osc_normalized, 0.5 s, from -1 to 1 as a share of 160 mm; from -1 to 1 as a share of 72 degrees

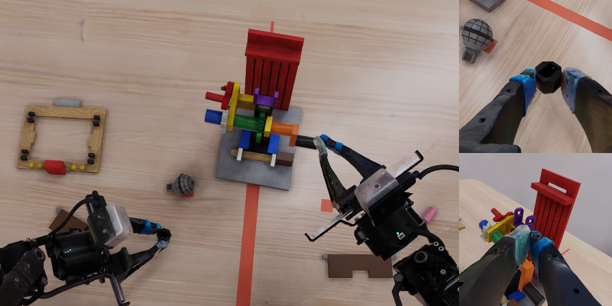R 313 -82 210, 75 66 5, 64 -75 17, 0. L 210 124 48, 38 -81 -45, -88 -47 11, 20. Camera 45 9 909, 33 3 -94, 9 -100 0

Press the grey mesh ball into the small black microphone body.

[0.000, 0.000, 0.000, 0.000, 0.000, 0.000, 1.00, 0.016, -0.100, -0.121, -0.027, -0.086, -0.085, 1.00]
